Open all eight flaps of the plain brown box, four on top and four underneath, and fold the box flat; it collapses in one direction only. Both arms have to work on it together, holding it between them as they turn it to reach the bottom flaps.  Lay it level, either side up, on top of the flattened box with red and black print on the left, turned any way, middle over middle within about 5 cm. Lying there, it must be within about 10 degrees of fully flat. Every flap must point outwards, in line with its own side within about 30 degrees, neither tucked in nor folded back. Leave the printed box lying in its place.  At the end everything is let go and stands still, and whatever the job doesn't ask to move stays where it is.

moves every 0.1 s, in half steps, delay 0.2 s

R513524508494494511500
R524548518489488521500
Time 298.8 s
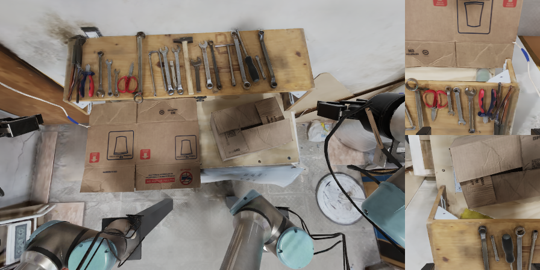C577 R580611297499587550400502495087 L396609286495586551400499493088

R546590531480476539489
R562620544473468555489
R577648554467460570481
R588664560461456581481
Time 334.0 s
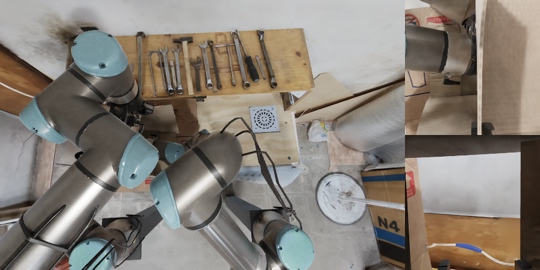C577 R400699291405525521475403503069 L448648302486599501402486512004

R411414503511500548500
R429414501509500544500
R454436499507500533500
R472458500505500521500
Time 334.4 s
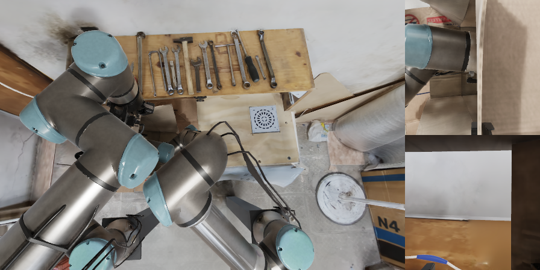C577 R388691291402506521493400499087 L448648302486599501402486512004

R509494497500500502500
R541524496496500487500
R581570488492496462500
R612600483490494444500
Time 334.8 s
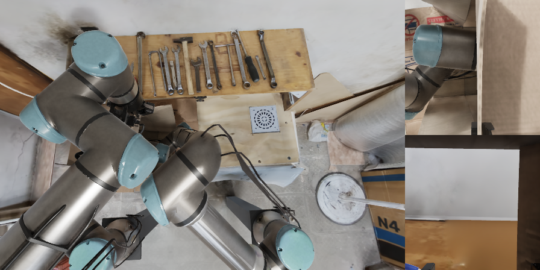C577 R384686291402497521503400497087 L448648302486599501402486512004

R604628469488488429500
R589644459488482419500
R553632459489482427500
R520614463489482438500
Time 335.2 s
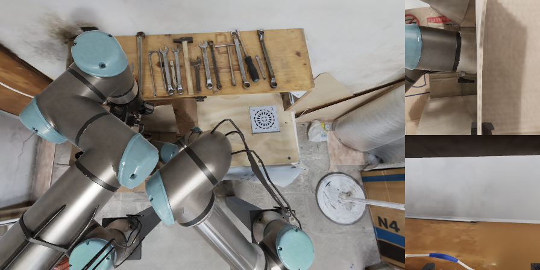C577 R395697290403518519482402501087 L448648302486599501402486512004

R469588475493486454500
R427566487495490469500
R397566497498494473500
R382574504498496475500
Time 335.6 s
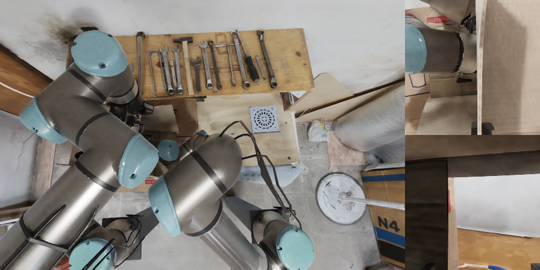C577 R398712286411544511456410503087 L448648302486599501402486512004

R398598505498498475500
R420616506497498477500
R447618504499498480500
R465612505498498484500
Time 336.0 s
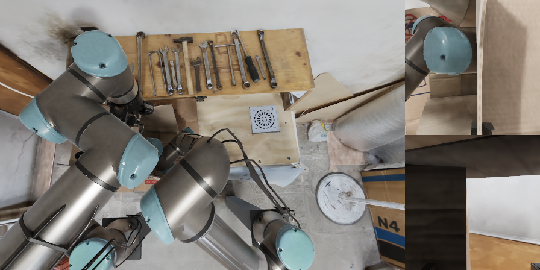C577 R386721286416553509447415503087 L448648302486599501402486512004

R496558501499498492500
R523504497500500500500
R562442493500500510500
R595396490502500516500
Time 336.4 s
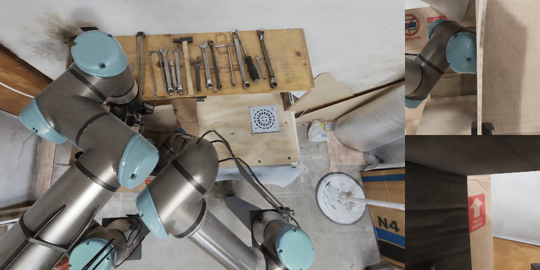C577 R381733286420559508441419503087 L448648302486599501402486512004

R638390487503500521485
R675406480503500519485
R702434476502498516471
R721456473502498514471
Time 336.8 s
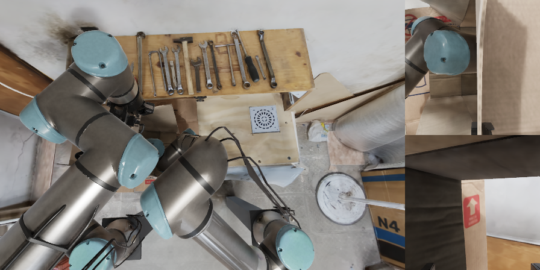C577 R392725285417555508445416503087 L448648302486599501402486512004

R728472466502498512471
R731482460501498508476
R730490450501500504479
R727494442502500502483
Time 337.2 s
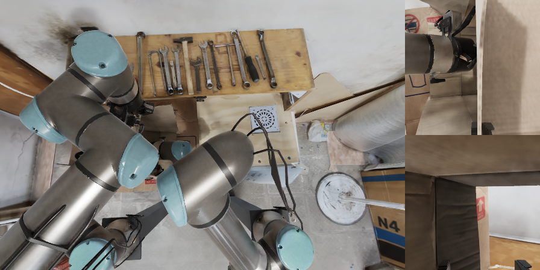C577 R418720282413549508451413502060 L448648302486599501402486512004

R724502425500500498488
R718508412501500496491
R692528408
R670546407501500494500
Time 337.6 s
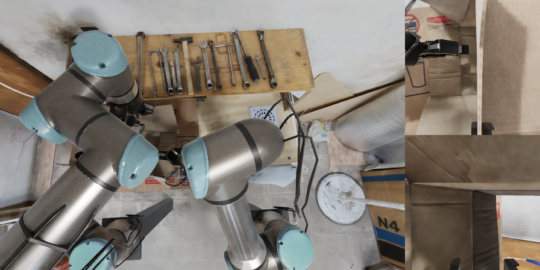C577 R446720276413549508451413502042 L448648302486599501402486512004

R614564428
R568572454
R532556475
R514540488
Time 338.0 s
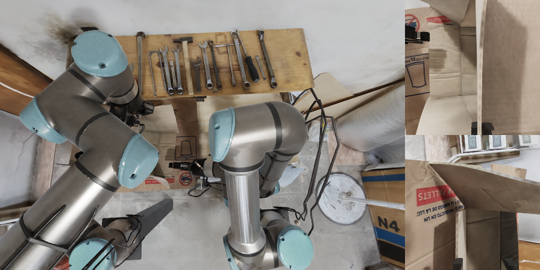C577 R467725266414551508449414502039 L448648302486599501402486512004

R505522495
R502512498
R500506500
hold
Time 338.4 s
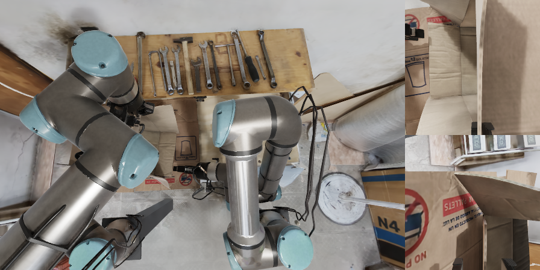C577 R470731263415552508448414502039 L448648302486599501402486512004

hold
hold
hold
hold
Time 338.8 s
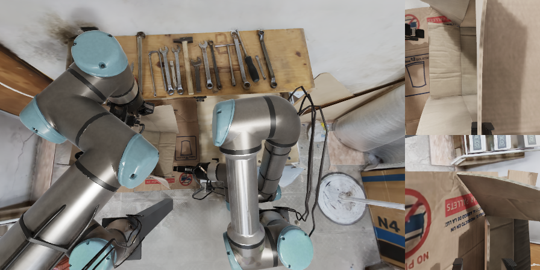C577 R470731263415551508448414502039 L448648302486599501402486512004

hold
R477508503
R454520507
R438528511502502500500
R427534511
R438528509502504500490
R452520507500502498490
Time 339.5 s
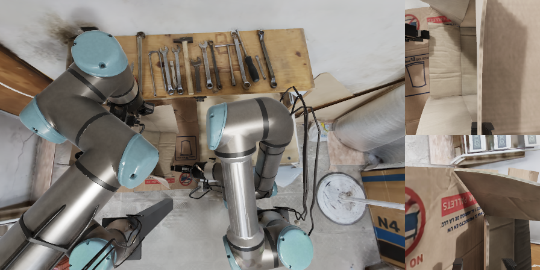C577 R466733264415551508449414502039 L448648302486599501402486512004

R469510503500502498474
R479504503500502498474
R488500502500500498468
R490496502500500498471
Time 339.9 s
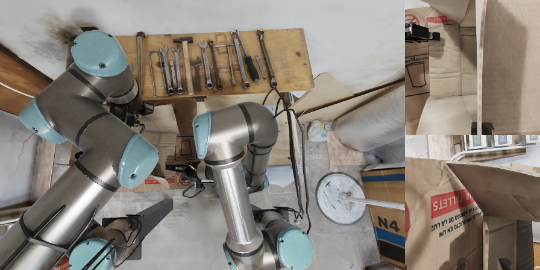C577 R459736265415552509448414502031 L448648302486599501402486512004

R494496501500500498481
R496498501500500498486
R498498502500500498495
hold
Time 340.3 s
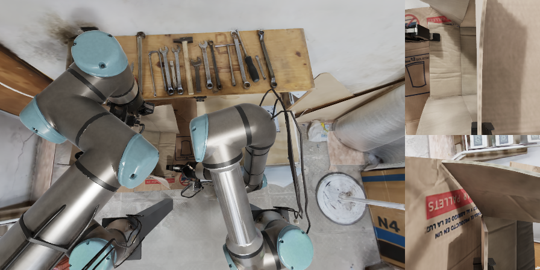C577 R458736265415552509448415502004 L448648302486599501402486512004

hold
hold
hold
hold
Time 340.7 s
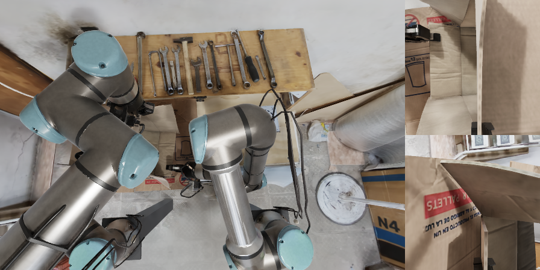C577 R458736265416553509447415502004 L448648302486599501402486512004

hold
R500486500 L499486496
R500472500 L499472494
R502458502496500501496 L499462469495500503496
R501446506494500501496 L500456445495500505496
R505454535490502502496 L502480421490502511496
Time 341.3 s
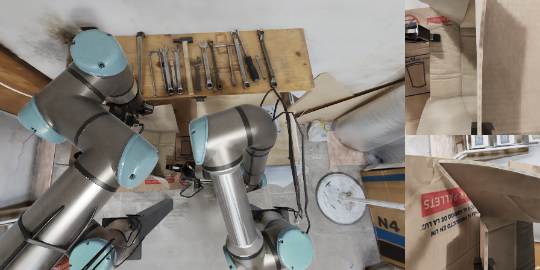C577 R458735265416553509447415502004 L448647302486599501402486512004

R506464564488504502496 L504504406490504515496
R510476593487506504496 L504536408489506517496
R513486615489508504496 L503562411491508519496
R513492629491510505496 L503582430491508517496
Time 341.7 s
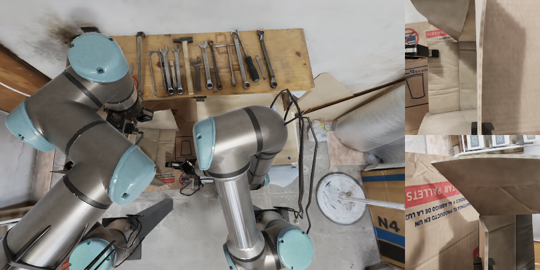C577 R458729269415553508447415505004 L449644294482598498402483513004

R514494636491510503496 L502596444493510517496
R514496636493510503496 L500612458495510517496
R514496634493510503496 L497622465496510516496
R513496617493508503496 L495630467496508516497
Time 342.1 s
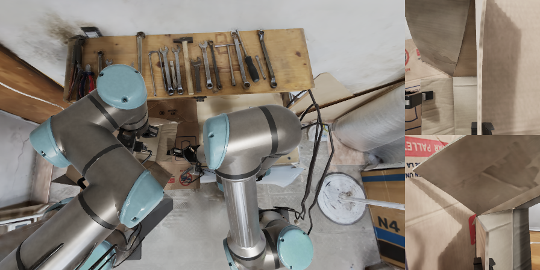C577 R459728283415552509449415511004 L449653285475597495404476517004

R510496605493506503496 L493634465496508516497
R509496586495506503496 L493638467496506514496
R507496574495504503496 L491638466496506514497
R507496562495504503496 L491638466498504512496
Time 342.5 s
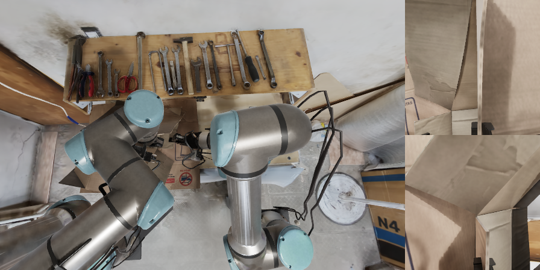C577 R461728298415551510450415515004 L449668281469595495407471521004

R504496551495504503496 L491638466498504512496
R503496535 L494638463498504512496
R503496523496502501496 L494638461498502512496
R500496514 L494636461498502510496
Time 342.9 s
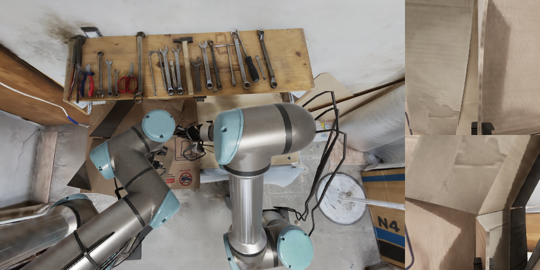C577 R462727306415551511451414517004 L448684277464593494409466524004

R499496508496500501496 L496636461498502510496
R499498504 L497636467498502510496
R498500502495498503496 L498638471498502510496
R498514500 L499632480499500508496
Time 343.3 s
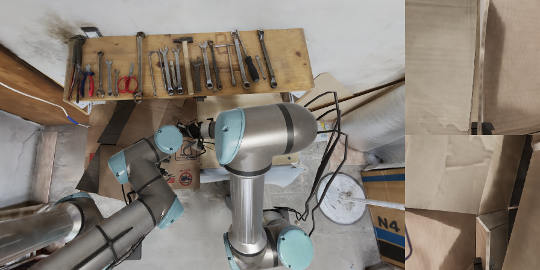C577 R462727309415551511452414519004 L448701272459591493411462525004

R498530498 L498626486499500506496
R499544496 L499606492
R499552496 L499590496
R499542496 L498562498
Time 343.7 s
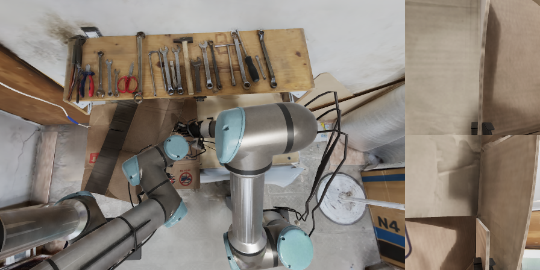C577 R462728309414550510452414519004 L448717269456590493412459526004

R499528496 L500540500
R499516496 L500522500
R499508496 L500510500
R499504496 L500506502
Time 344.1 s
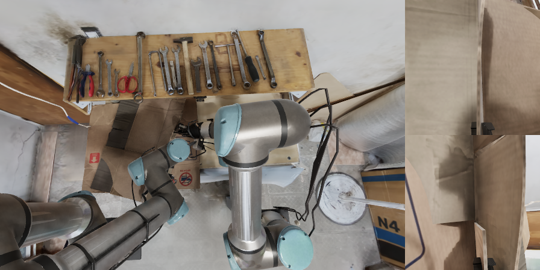C577 R462733309414550510452414520004 L447725268456589492413459526005

R499502496
R499502496
R497502495
R497502495
R497502495
R497502495
R497502495
R497500495
R497500495
R497500495498500500514 L500500500500500500522
R497500495498500500513 L500500500500500500522
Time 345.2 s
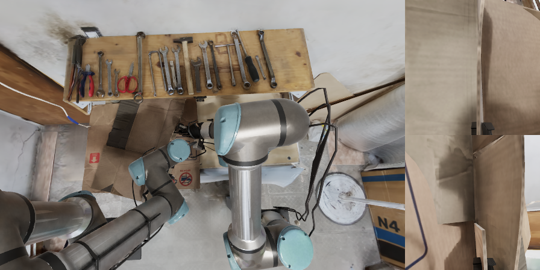C577 R462734309414550510452414520005 L447726268456589493413459526004

R499502496498500500513 L500500500500500500522
R499500496498500500513 L502500500500500500522
R500502498498500500506 L500500500500500500512
hold
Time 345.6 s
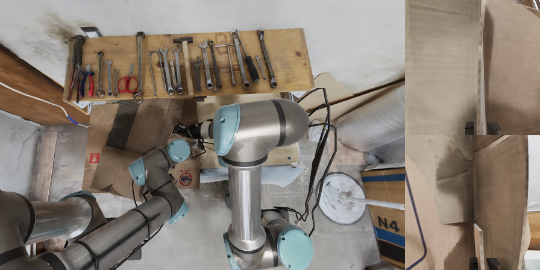C577 R462734309414550510452414520015 L447726268456589493413459526021

hold
hold
hold
hold
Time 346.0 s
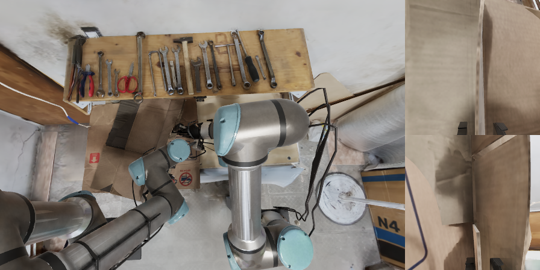C577 R462734309414550509452415521018 L447726268456589493413459526027

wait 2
R525484498 L509498497502498484508
R552470494 L519496495505496470508
R572456493 L534494491508492445523
R584446491503500496500 L545492487512488423523
R568440494505498483492 L555498486513488415527
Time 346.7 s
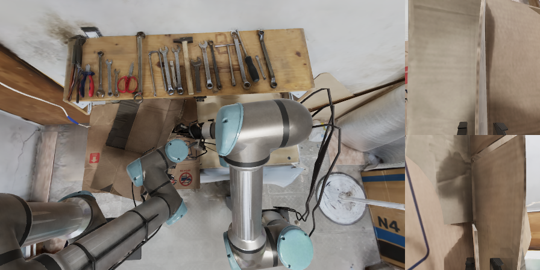C577 R464733308414550509452415521018 L448726268458591493411461525027

R547436499506496471492 L561504483513488413526
R517428507508494445482 L567526484510490433515
R492420513511492425482 L569548484507494455512
R444442520506492410488 L563570487504496474500
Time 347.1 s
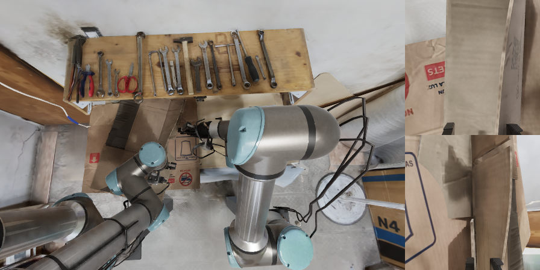C577 R473726308417555510447417519015 L455727267492600496402493519054

R407462526499494401490 L554588488502498486500
R397498525495496410500 L544592491501500494500
R400528521494498420500 L534592491
R431566514496500445500 L510546502502500498500
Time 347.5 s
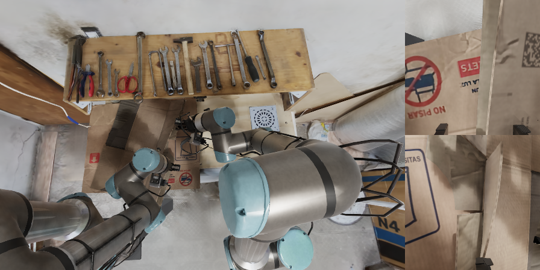C577 R468720310441580508421440516000 L463734265507600499402507517061

R465600507497500465500 L488500510504500499500
R498616500499500482500 L461440528510500500507
R521622495500500490500 L437394541514500500507
R527614496 L419358550518500501511
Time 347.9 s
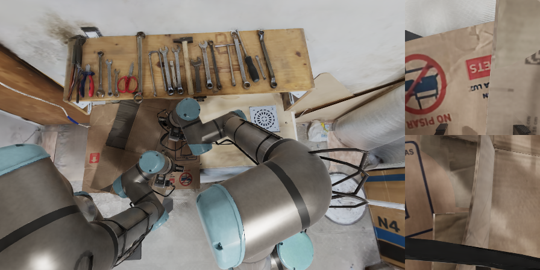C577 R459725312463593506409462516000 L465741265508600499402508517061

R527606494 L408336557520500501511
R533554493500500502514 L402324560520500501510
R542504490501500508512 L399318564522500501509
R563438487502500514534 L397314565522500501510
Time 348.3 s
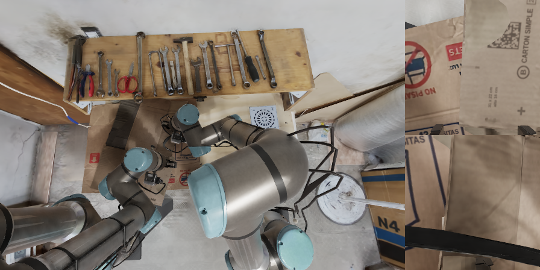C577 R461740312466594506407466516000 L457725271508599506402507518070

R581386484503500521534 L395312565522500501510
R597340484504500527540 L400318562522500501509
R610314480505500531540 L404326558520500501509
R612310479505500531540 L420354547518500503507
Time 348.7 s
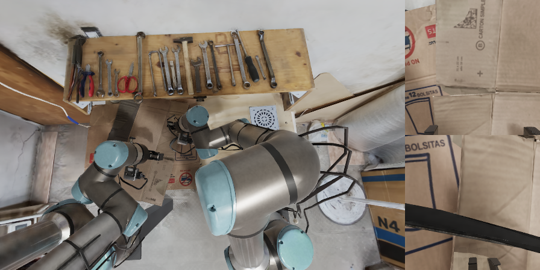C577 R467737311463593506409462516012 L446706278508599514402505518078

R609314478505500531540 L433380538514500502506
R592344482504500525540 L454418525510500502500
R573374485505500521536 L471450516506500501500
R550416489504500515527 L484472510
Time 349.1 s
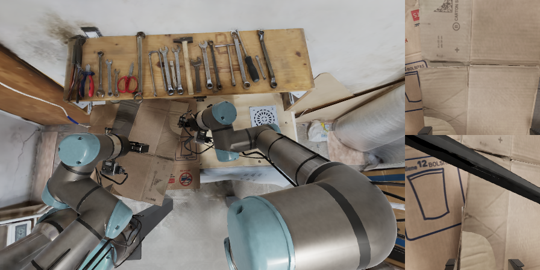C577 R481713309450586508415449515055 L435685285507597522402503519087

R529450492503500509517 L491486505
R517474496501500504507 L495492503
R509488497 L498496502
R504494499
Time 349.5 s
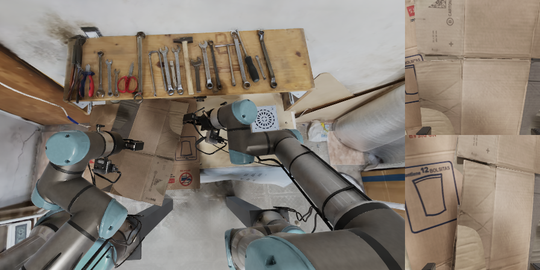C577 R488701308444583509419444515086 L433681287507597524402502519088

hold
hold
hold
hold
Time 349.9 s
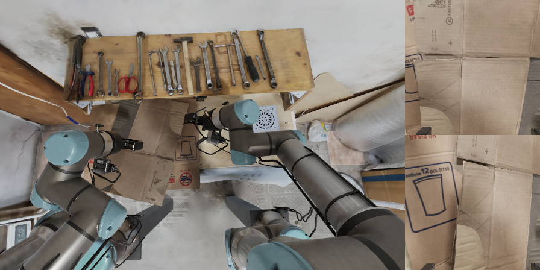C577 R489699307444582510419443515087 L432680287507597524402502519088

hold
hold
hold
hold
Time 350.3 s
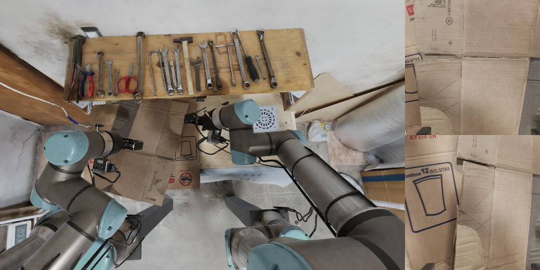C577 R489699307444582510419443515087 L432680287507597524402502519088

hold
hold
hold
hold
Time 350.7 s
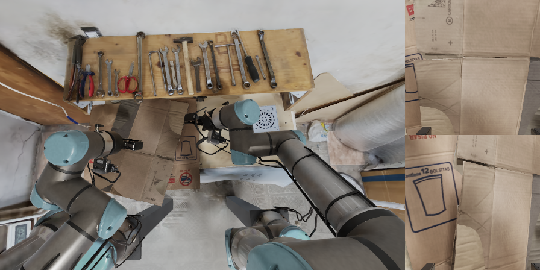C577 R489699307444582510419443514087 L432680287507597524402502519088

hold
hold
hold
hold
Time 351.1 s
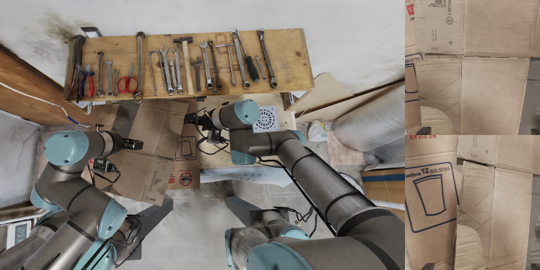C577 R489699307444582510419443515087 L432680287507597524402502519088

done
